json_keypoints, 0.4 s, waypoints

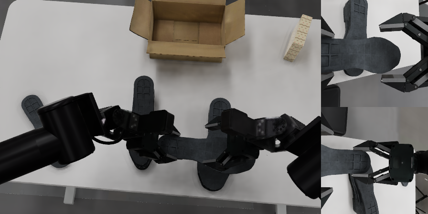R 408 -66 193, -4 70 -71, 100 5 0, 79. L 405 17 150, 2 -70 -71, -100 -1 -2, 55. Camera 142 6 1094, 36 5 -93, 15 -99 0
{"right": {"points": [412.4, -150.1, 277.9, 358.2, -68.5, 192.6, 457.3, -63.1, 192.6]}, "left": {"points": [402.4, 101.7, 235.5, 367.3, 17.2, 149.4, 441.9, 17.8, 150.8]}}

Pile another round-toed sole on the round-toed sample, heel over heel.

{"right": {"points": [410.0, -108.5, 233.0, 356.3, -25.6, 148.6, 455.7, -21.1, 148.5]}, "left": {"points": [402.8, 101.7, 234.9, 381.4, 17.2, 149.2, 428.2, 17.4, 150.0]}}
